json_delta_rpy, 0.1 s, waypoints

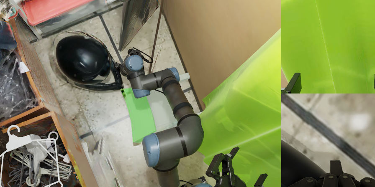R 717 -96 32, 21 15 -97, -75 -61 -26, 0. L 128 -240 942, 43 -84 -33, -90 -41 -15, 88. Camera 207 18 1808, 20 -9 -98, -39 -92 0

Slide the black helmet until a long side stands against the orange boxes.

{"right": {"position": {"x": 2.9, "y": 23.7, "z": 0.9}, "rotation": {"roll": -2.2, "pitch": -6.7, "yaw": 14.2}}, "left": {"position": {"x": 0.2, "y": 0.7, "z": -0.3}, "rotation": {"roll": 0.0, "pitch": -0.2, "yaw": 0.2}}}
